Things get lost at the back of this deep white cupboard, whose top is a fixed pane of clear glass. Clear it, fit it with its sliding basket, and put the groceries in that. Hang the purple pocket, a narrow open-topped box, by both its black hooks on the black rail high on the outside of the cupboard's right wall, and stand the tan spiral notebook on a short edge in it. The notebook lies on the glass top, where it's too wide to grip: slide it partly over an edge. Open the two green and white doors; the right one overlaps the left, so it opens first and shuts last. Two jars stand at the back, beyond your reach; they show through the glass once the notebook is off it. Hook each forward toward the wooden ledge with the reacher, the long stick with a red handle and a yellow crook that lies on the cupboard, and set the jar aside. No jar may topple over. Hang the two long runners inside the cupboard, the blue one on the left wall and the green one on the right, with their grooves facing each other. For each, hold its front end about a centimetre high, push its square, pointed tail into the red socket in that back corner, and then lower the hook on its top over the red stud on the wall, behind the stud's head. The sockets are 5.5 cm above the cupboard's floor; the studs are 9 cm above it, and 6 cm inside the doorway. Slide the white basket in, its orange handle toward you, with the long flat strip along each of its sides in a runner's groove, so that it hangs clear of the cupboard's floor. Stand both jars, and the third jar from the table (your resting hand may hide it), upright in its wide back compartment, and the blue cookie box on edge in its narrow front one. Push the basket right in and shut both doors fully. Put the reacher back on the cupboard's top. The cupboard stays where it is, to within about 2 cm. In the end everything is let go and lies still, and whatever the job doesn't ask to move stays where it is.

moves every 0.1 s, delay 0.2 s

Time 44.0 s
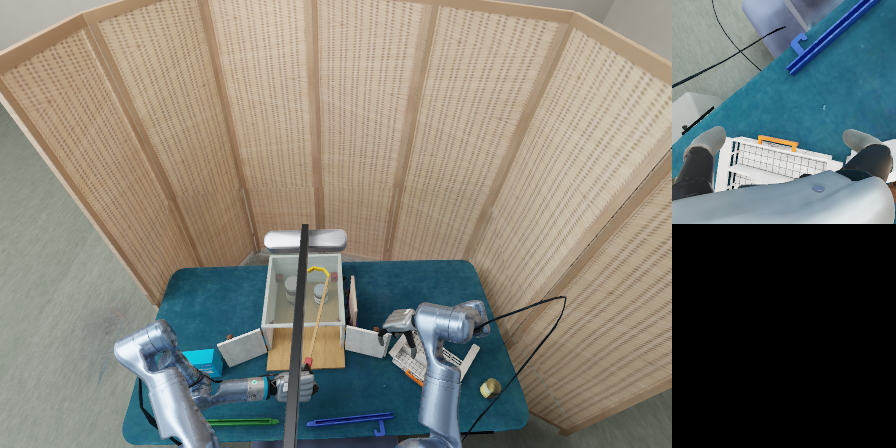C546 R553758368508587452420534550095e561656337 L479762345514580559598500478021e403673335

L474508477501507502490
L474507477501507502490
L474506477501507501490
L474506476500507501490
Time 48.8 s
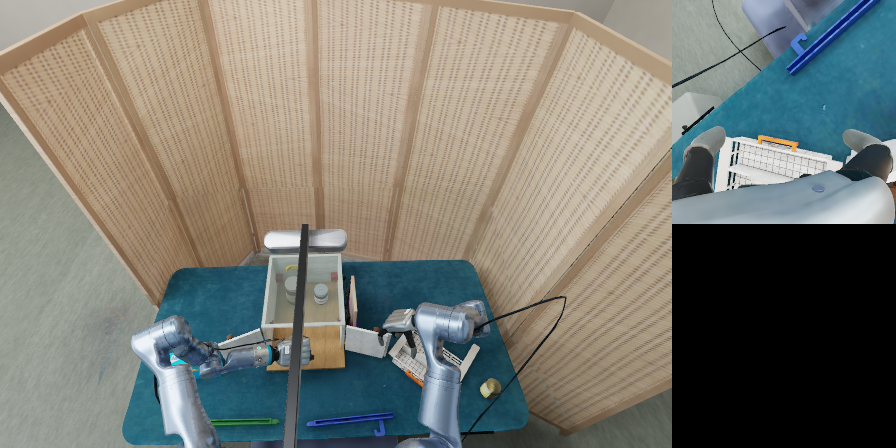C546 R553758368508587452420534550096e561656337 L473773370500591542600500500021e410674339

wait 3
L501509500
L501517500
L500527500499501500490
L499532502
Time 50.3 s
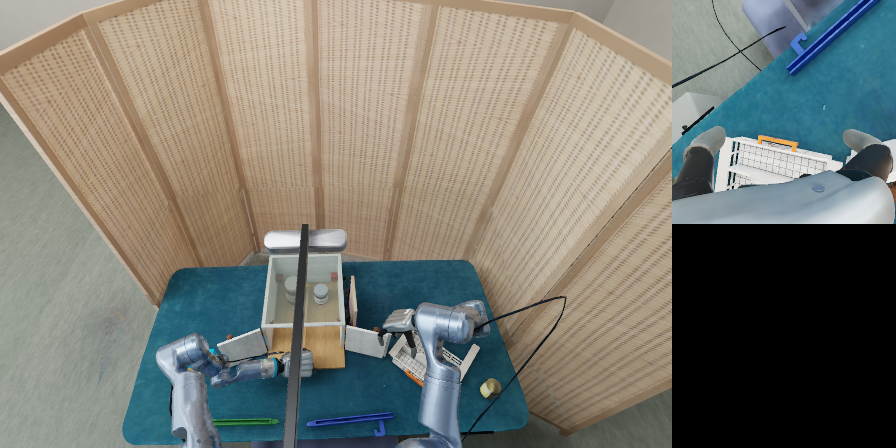C546 R553758368508587452420534550096e561656337 L474799370500592539600500500021e413700341

L495500486
L495500486
L496498483
L497497480499500500490
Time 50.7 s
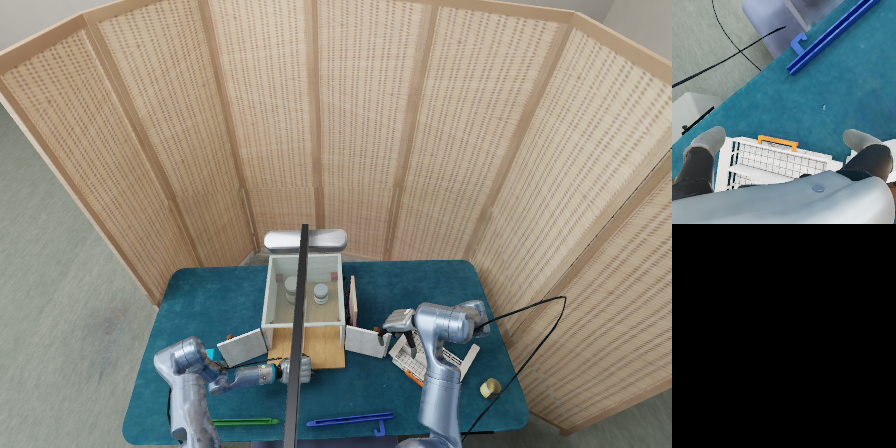C546 R553758368508587452420534550096e561656337 L473802366500592540600500499021e411702340

L496495473497501500490
L493494470496502500490
L488495466496504500490
L485494466497505500490
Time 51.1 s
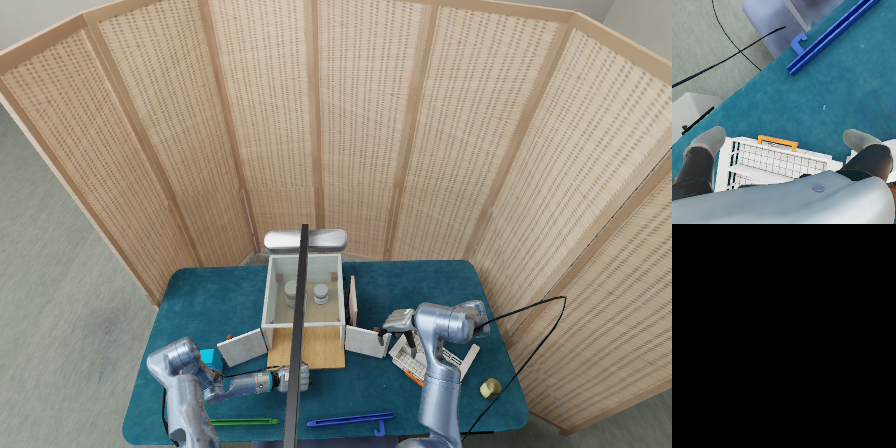C546 R553758368508587452420534550096e561656337 L471800358501592539600500498021e408700338

L483494467497506501490
L483494468497506500490
L481497468498506500490
L480499469498506500490
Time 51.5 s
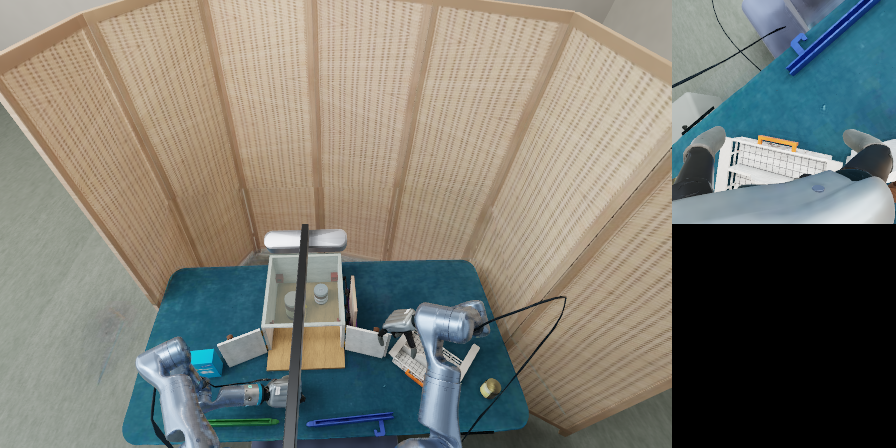C546 R553758368508587452420534550096e561656337 L466797345503593535600500490021e404697337

L478500470499506501490
L477500471499506501490
L477500471499506500490
L476500471499506500490
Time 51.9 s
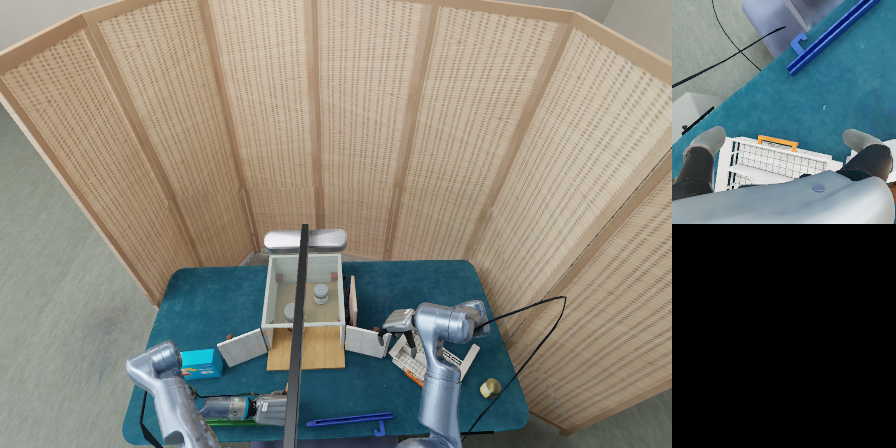C546 R553758368508587452420534550096e561656337 L459796333507594534598500480021e400696334

L475501472500506500490
L475501473500505500490
L475500473499505501490
L475499472499505501490
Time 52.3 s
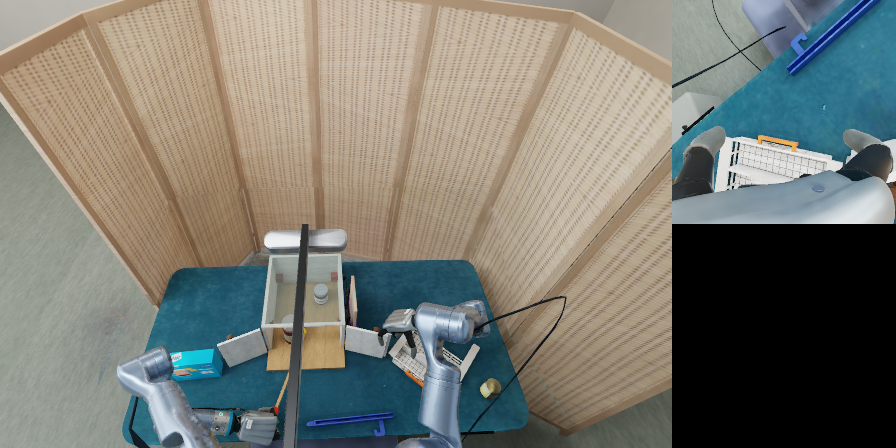C546 R553758368508587452420534550096e561656337 L451796322510594533596499472021e396697331

L478499474500504501490
L481500478499503500490
L484500483499502500490
L490500490
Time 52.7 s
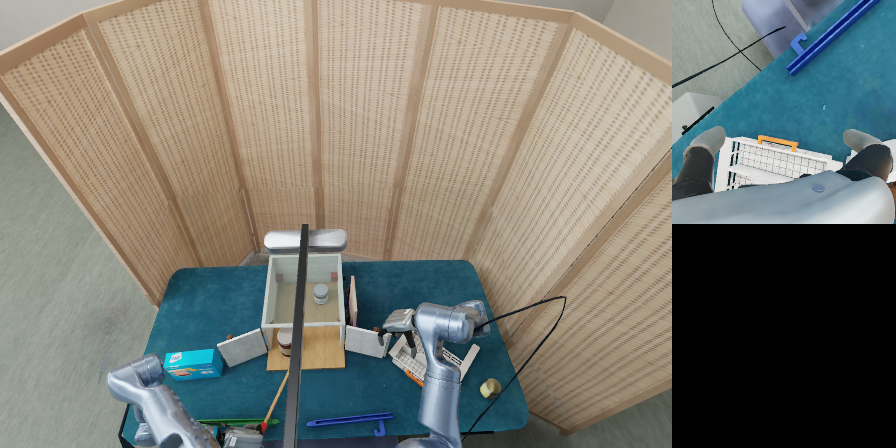C546 R553758368508587452420534550096e561656337 L442796311512594532594500465021e392698327

L492500490500501500490
L492499490500502500490
L492500490
L494500492
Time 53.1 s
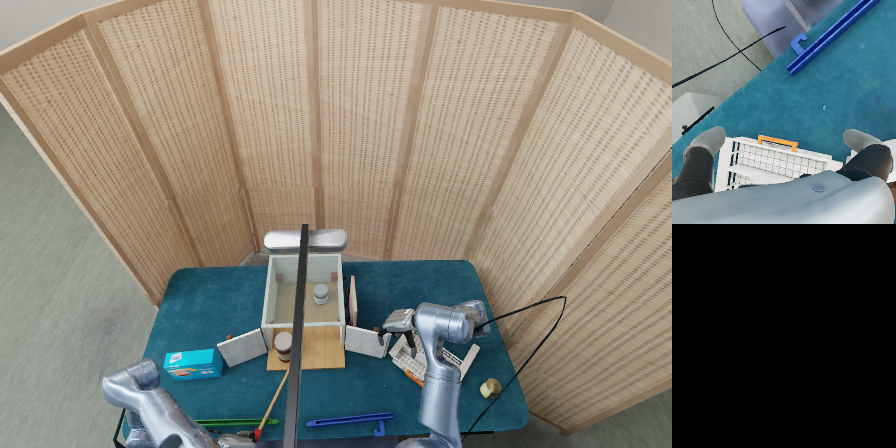C546 R553758368508587452420534550096e561656337 L438796306513594531593500463021e390699325

L494500492499501500490
L494499492
L494499493
L494500492499501501490
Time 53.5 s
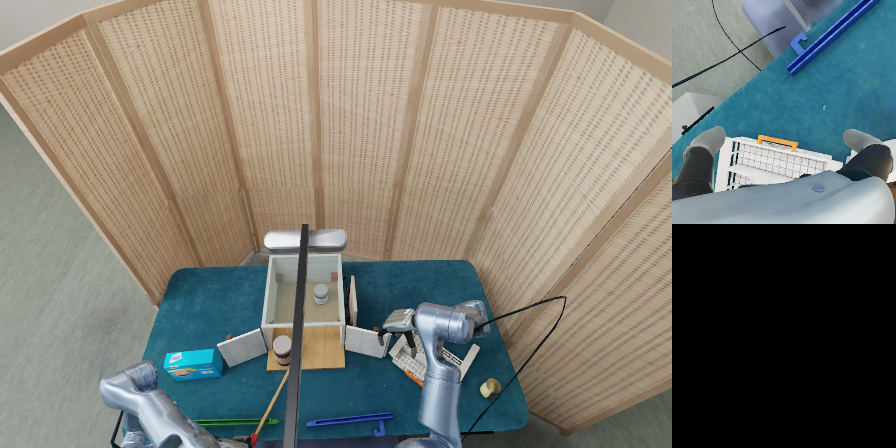C546 R553758368508587452420534550096e561656337 L436796304513594531592500461021e389699324

L495500494
L497500496
L498500497
L499500497
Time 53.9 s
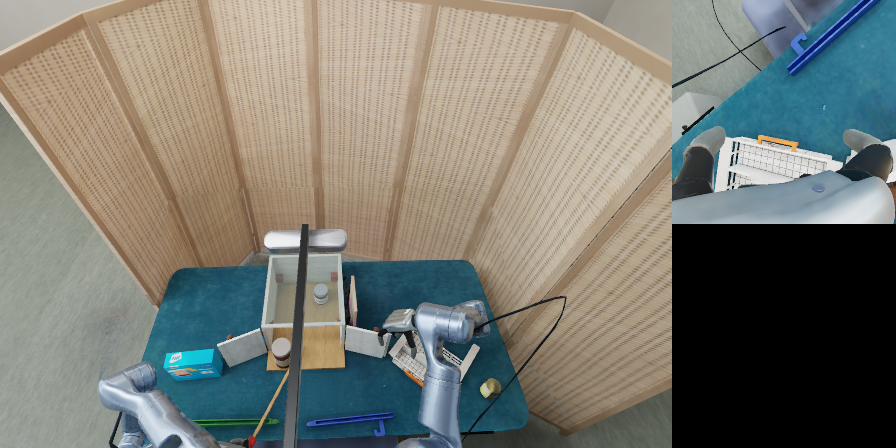C546 R553758368508587452420534550096e561656337 L434796302513594531592500460021e388699323

L499500497
L499500498
L498500498
L498500498
L499500498
L499500498
L499500498
L499500498
L499500498
L499500498
L502500502
L505500505499500499490
L508500509498500498490
L509499511
L510499512500500498490
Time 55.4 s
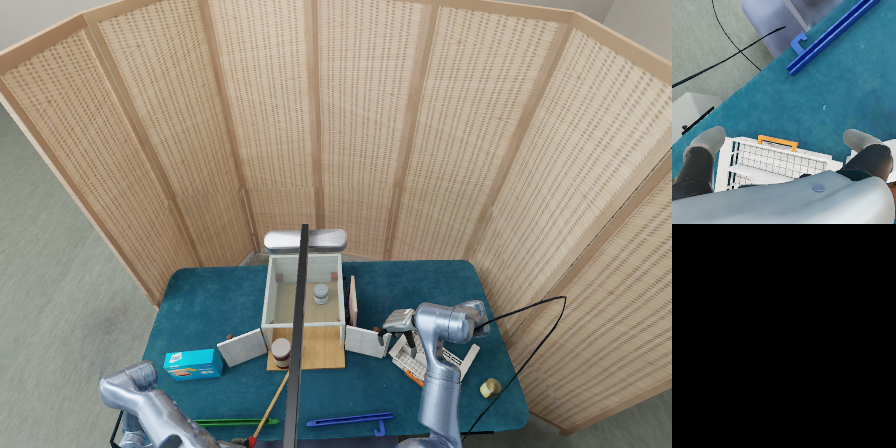C546 R553758368508587452420534550096e561656337 L435796302513595528592499460021e389699324

L510498510499499498490
L507485506501500497490
L503472502503500497490
L501459500504499497490
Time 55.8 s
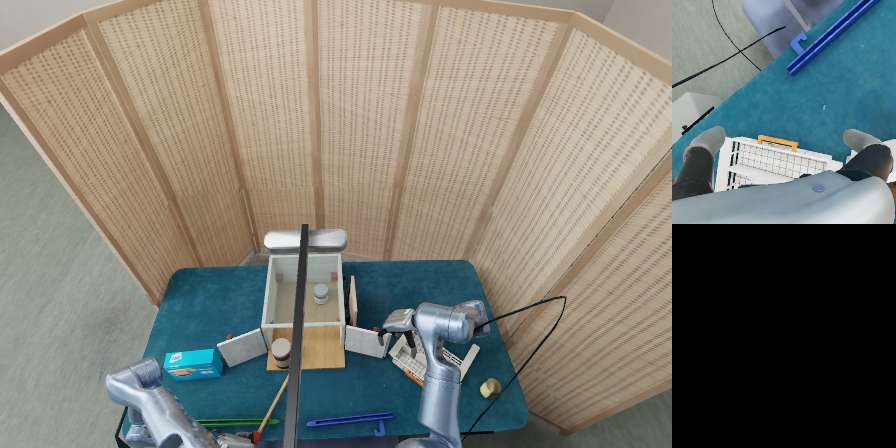C546 R553758368508587452420534550096e561656337 L438795306515595527592497460021e391698326

L502453500504499497490
L507456502503499497490
L511461506503499498490
L519482513502498498490
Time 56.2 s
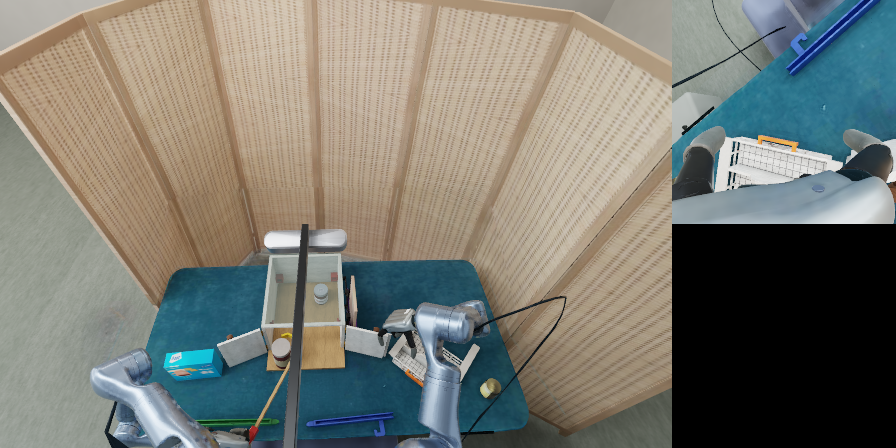C546 R553758368508587452420534550096e561656337 L438779306518593532591497460021e390686326

L526502518
L529512520501499499490
L530511520
L529510520501499499490
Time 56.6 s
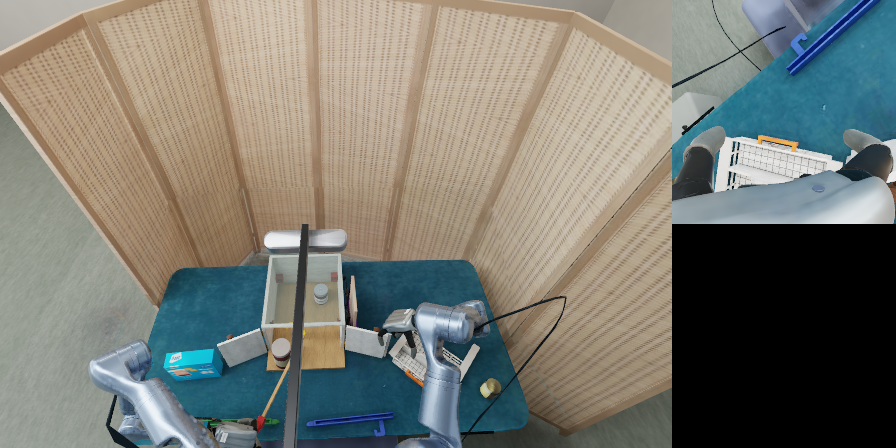C546 R553758368508587452420534550096e561656337 L445775311518592535592496462021e392680328

L529510521
L530509520501498499490
L531508521501498499490
L531505520501497499490
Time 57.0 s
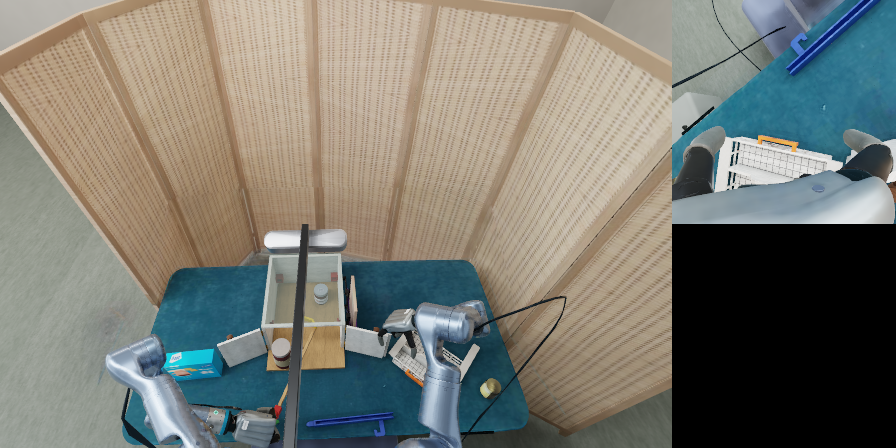C546 R553758368508587452420534550096e561656337 L454779319517592536593497463021e396683332

L531504520501496499490
L532501519500495499490
L533499520500495499490
L533498520501495498490
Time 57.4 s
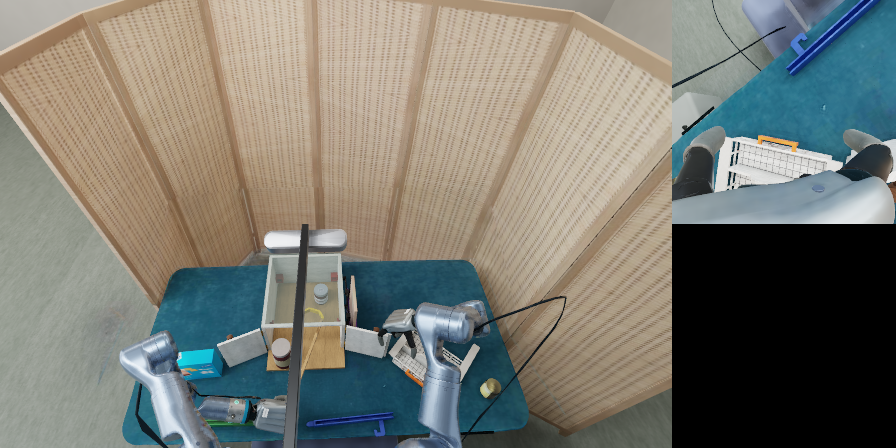C546 R553758368508587452420534550096e561656337 L467783329514592537595497470021e401686336

L532498520501494498490
L531498521500494499490
L530497522500495499490
L528497525501495499490
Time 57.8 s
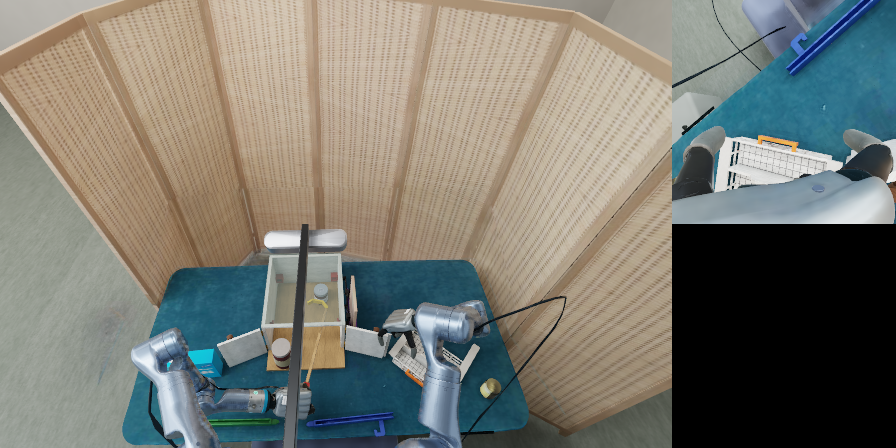C546 R553758368508587452420534550096e561656337 L478783338511592539598497479021e406688338

L526498527501494499490
L525498529501495499490
L524498530501495499490
L521497529502495499490
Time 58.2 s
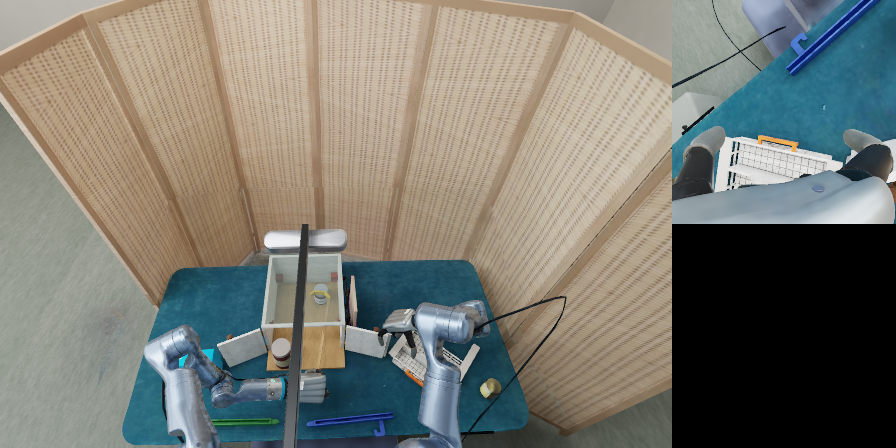C546 R553758368508587452420534550096e561656337 L488783348508592539599497488021e411689341

L518497524501496499490
L515498519501497499490
L510498512
L508499509500498500490
